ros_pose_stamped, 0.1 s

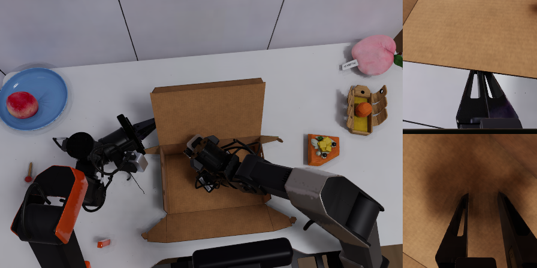R 286 9 15, 35 28 -89, 62 -78 0, 28. L 383 116 140, 44 -90 -1, -39 -18 -90, 0. Camera 74 50 870, 34 -4 -94, -11 -99 0
right_pose: {position: {x: 0.2864, y: 0.0092, z: 0.0155}, orientation: {x: -0.919, y: -0.320, z: -0.217, w: 0.078}}
right_gripper: {position: 0.0285}
left_pose: {position: {x: 0.3834, y: 0.1158, z: 0.1404}, orientation: {x: -0.309, y: 0.640, z: -0.704, w: 0.001}}
left_gripper: {position: 0.0000}

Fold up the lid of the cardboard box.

right_pose: {position: {x: 0.2856, y: 0.0073, z: 0.0108}, orientation: {x: -0.921, y: -0.320, z: -0.208, w: 0.073}}
right_gripper: {position: 0.0288}
left_pose: {position: {x: 0.3779, y: 0.1098, z: 0.1450}, orientation: {x: -0.293, y: 0.643, z: -0.708, w: 0.000}}
